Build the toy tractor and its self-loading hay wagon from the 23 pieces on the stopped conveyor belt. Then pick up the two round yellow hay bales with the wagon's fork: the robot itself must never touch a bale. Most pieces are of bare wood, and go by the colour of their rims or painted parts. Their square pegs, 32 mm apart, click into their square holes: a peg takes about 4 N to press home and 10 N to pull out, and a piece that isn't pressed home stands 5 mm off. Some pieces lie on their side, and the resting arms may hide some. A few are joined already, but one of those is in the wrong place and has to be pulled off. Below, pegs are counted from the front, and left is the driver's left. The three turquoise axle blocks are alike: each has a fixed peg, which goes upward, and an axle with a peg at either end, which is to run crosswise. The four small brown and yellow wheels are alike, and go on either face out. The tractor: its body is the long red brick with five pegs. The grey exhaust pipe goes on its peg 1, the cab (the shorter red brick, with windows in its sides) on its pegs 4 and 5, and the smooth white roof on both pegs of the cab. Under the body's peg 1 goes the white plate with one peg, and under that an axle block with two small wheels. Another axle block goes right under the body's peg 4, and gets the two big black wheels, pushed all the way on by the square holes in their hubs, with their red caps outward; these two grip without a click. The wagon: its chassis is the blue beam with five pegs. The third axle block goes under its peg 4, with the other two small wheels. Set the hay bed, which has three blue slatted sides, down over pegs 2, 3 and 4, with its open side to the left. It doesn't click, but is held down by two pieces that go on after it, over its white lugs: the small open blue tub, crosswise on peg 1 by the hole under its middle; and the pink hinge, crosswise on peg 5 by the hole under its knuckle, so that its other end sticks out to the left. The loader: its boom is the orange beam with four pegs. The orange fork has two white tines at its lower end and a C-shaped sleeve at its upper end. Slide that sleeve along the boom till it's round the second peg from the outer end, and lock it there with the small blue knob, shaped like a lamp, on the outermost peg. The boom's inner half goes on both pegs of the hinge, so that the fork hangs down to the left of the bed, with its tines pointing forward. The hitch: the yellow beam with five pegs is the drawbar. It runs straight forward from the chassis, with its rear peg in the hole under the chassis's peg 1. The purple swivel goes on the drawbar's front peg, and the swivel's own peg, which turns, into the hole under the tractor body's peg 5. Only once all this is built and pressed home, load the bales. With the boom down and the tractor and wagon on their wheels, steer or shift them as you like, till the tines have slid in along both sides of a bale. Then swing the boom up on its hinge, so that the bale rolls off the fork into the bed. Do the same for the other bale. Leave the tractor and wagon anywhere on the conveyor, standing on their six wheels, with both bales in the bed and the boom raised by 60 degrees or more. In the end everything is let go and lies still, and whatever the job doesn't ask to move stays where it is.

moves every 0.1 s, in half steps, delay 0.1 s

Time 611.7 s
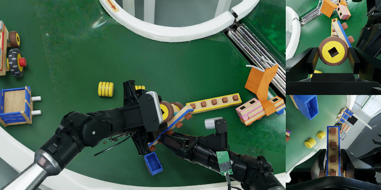C563 R516717331418529549450422463031 L516701339568561541478465591051

R495494497 L502504500
R495494497
R496494499
R496494499 L494492493
R498494498 L487484488
R498496498 L487482488
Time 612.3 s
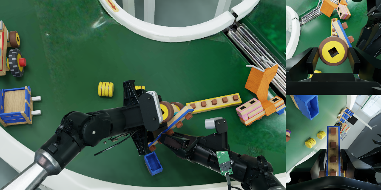C563 R516717331418529549450422462031 L516701339568562540477466591051

L483480487502504498490
L481480490501506494490
R505502505 L481482490502508489490
R507506505 L481482488501508487490
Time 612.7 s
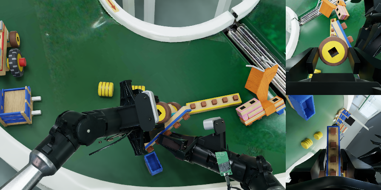C563 R514715330416527547452422459031 L514699338569561538478467592051

R507510503 L481480490503508487490
R507510505496506499490 L481478490503508487490
R507512505496506499490 L487478488502508489490
R507514505496504499490 L494476489502506491490
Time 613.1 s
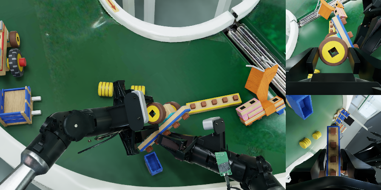C563 R514714330416526547453422459031 L511700338573558535480469593051

R507516505495504497490 L500476488503504493490
R507516503495504497490 L501476487503502493490
R507516503 L501476487503502493490
R507514503 L501476487503502493490
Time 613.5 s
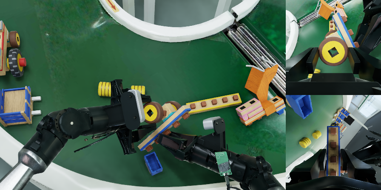C563 R514714330416526548452422459031 L510699338574557535480469593051

R504510501 L502480489503502495490
R502506502 L501488494
R502504502 L501496496
R502504502
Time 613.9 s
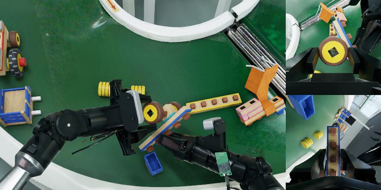C563 R514715330417527548451422460031 L510697337576555535480468593051

hold
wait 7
L500502502489484496490
L502506502476468493490
L503502505471454488490
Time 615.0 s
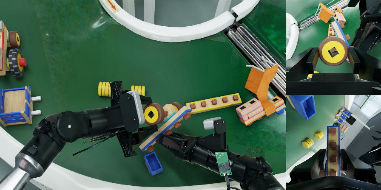C563 R514716330417528548451422461031 L511697336575556535477472593051

L502496512472448483490
L503498514472448485490
L501500516473450489490
L502496520477450488490
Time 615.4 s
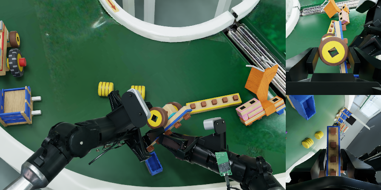C563 R514716330417528548451422461031 L512699334569559542452493588051

L506484527483450485490
L513484532490458484490
L516488536497468484490
L513488534504480491490
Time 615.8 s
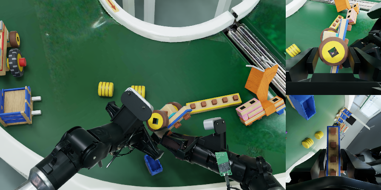C563 R514716330417528548451422461031 L513700334560564548432510573051

L510484531511490494490
L508478529516496497490
L508476527518500498490
L508478527516500499490
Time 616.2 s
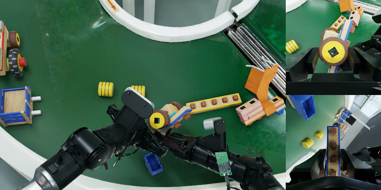C563 R514716330417528548451422461031 L513702334558564549428514568051

L506476527516500499490
L504480522514500499490
L503486514510500498490
L502492508
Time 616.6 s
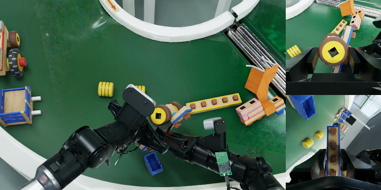C563 R514716330417528548451422461031 L514700337559561553428510569051

L501496504
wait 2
L498502502500500502490
L499506504501502504490
L501508504
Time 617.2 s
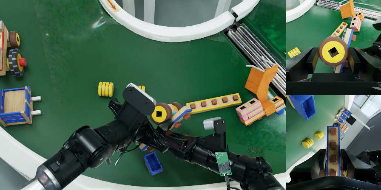C563 R514716330417528548451422461031 L515699338559560554428510569051

L503508504
L502506502
L502506502
L502506502504502499490
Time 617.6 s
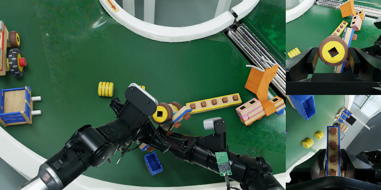C563 R514716330417528548451422461031 L515700338559561553429508570051

L500506502508504498490
L500506502502506500490
L498504502496506501490
L500502502490498500490
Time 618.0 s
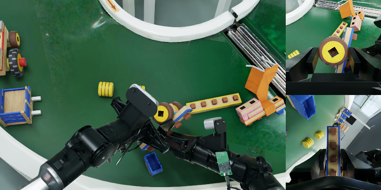C563 R515716330417528549451422461031 L516701339560560553431506572051

L502502502488490502490
L504504497492486502490
R497500496 L501504496500488502490
R497500496 L497506496506498501490
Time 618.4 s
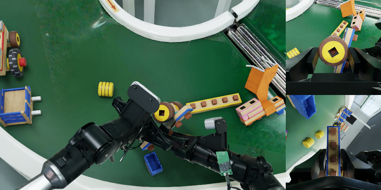C563 R515716331417528549451422462031 L516701339558562553427509568051

R497500496 L495508495512508500490
R495498497 L494508499505510497490
R495496497 L492506502499510496490
R496494499 L496504501493502497490
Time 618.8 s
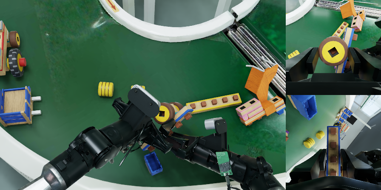C563 R515716331418528549451422462031 L516701339559559554430506571051

R498494498 L500502498494494501490
R498496500 L500504498494494501490
R498496500 L498504500496494501490
R498496500
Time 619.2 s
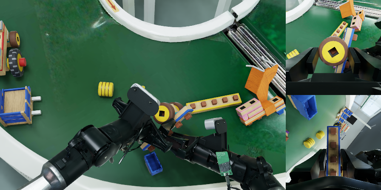C563 R515716331418528549451422462031 L516701339559560554429508570051

R500496500
R500496500 L498504500
hold
R498496498
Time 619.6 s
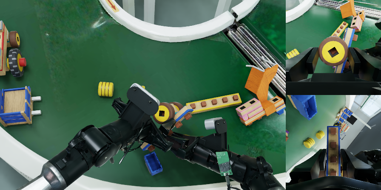C563 R515716331418528549451422462031 L516701339559560554428508569051

hold
L498504500
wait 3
R485482489505494503490 L499514496497502505490
R471468477509486506490 L499526494495502507490
R463460471512484508490 L499530494493506507490
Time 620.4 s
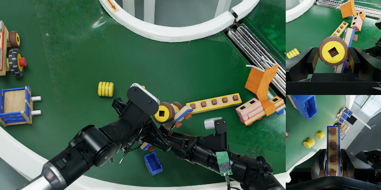C563 R515716330417528549451422462031 L516702339559561554428508569051

R458452466515480511490 L499534494491508506490
R461452467515482511490 L501532494491502508490
R458452466515480511490 L500532492490494510490
R458452466514480509490 L499534494495494507490
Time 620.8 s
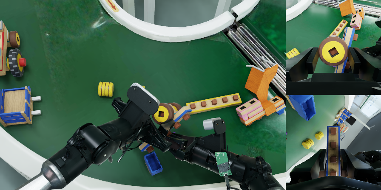C563 R514716330417528548451422461031 L516702339559562552429508570051

R461452467514482509490 L499536494501502504490
R461454467516482509490 L499536494499504504490
R461454467518480509490 L499534494493504507490
R473464477513486505490 L499524496491500504490
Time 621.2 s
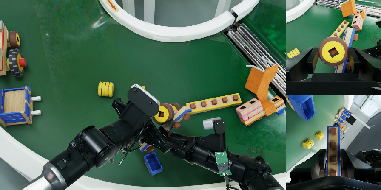C563 R514716330417528548452421462031 L516702339558561554428507570051

R480474484511490504490 L500518498495500503490
R488480490509492502490 L500512500
R490482492509494502490 L500510500496500501490
R495488495507496503490 L500508500
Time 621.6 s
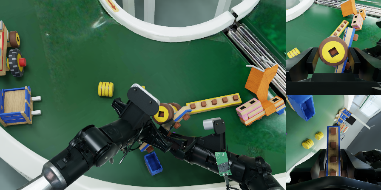C563 R514716330417528548452421462031 L516702339558561553428507569051

R497492496504498501490 L500504500500500500490
R500494500 L502502498
R502498502500500500490 L502500500
R507502505500502500490 L500498500502500498490
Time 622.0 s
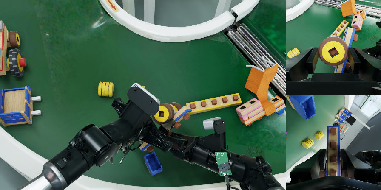C563 R514716330417528548451422461031 L516702339558561553428508569051

R507506505498504500490 L498496502
R509508506 L500494502
R507508507 L500494500
R507506505 L500494500
R507508505 L500496500
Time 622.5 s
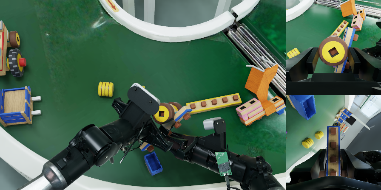C563 R514716330417528548451422461031 L516702339558561553428508569051

R507508505 L500494500
R507506505 L500496500
R507506505 L500496500
R507506505 L500496500
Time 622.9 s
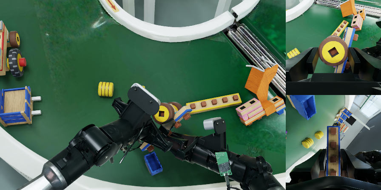C563 R515716330417528548451422460031 L516702339558561553429507570051

R505506503 L500496500
R505508503
R505508503
R505508503
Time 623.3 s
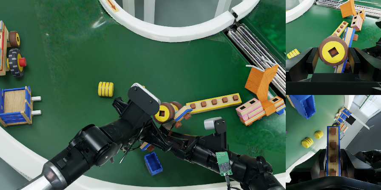C563 R515715330417527548452422460031 L516701339559561554429507570051

R505506503
R505506503
R504506501
R504506501
R504506501
R503506504
R503504504
R503504504
R502504502
R502504502
R502504502
R502504502
R502504502
R502504502
R502504502
R502502502
R502502502 L500498500500500498521
L500498500500500498521
L500498500502500500517
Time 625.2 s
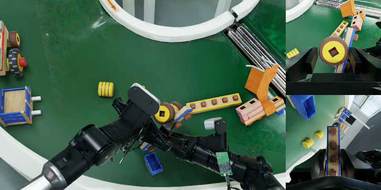C563 R516717331418528549451422462031 L516701339559561554428508569061

R491488496504496501490 L504504497
R484478491507492503490 L504506497
R486480493507492503490 L504506497
R486480493507494503490 L504504497
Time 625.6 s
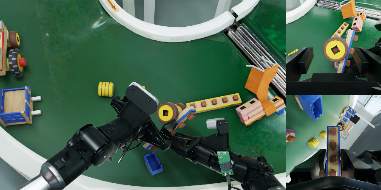C563 R517719331419531550449421466031 L516701340559560554428508569070

R489482494506494501490 L504504497
R491488496506496501490 L504504497
R495490497 L487490486
R498494498 L472476473
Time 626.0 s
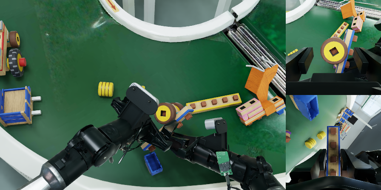C563 R515717331418529549450422463031 L516701339559560554428508569070

R510492510500506500490 L459450468498502502500
R521492522500512500490 L453434469
R546484546498526502490 L468408466498516502500
R569482567496540503490 L486384462498528500500
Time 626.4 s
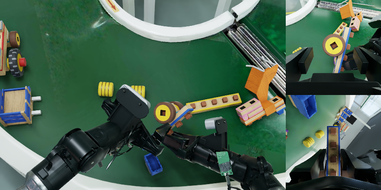C563 R516715331418528550450422462031 L510692334559560554429507570070

R601476585495554503490 L534390458499548496495
R619472594493564506490 L573406456498560492495
R639472590491568508490 L613446475497566486493
R650472583490570510490 L639476492498568482495
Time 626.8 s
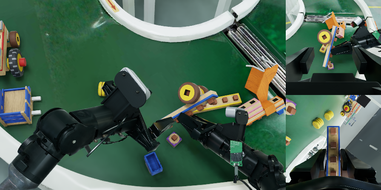C563 R530711344434527571443421477031 L516673330573556540448507585065

R659476569488570511490 L647512519500560480494
R661480559486570511490 L644532536499552478500
R662486542484568511490 L625558552500538482500
R661490530482566514490 L608568559500526482500
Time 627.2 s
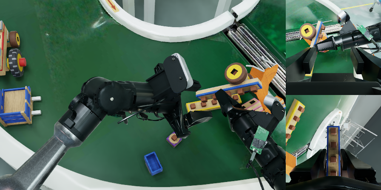C563 R555707356465528589446416505031 L540678336585550516477508597059

R658498512481562516490 L584578562501514485500
R653504501479560519490 L568582562502508489500
R642512485476556521490 L549586557501504494500
R632516477474552524490 L538586554502502498500
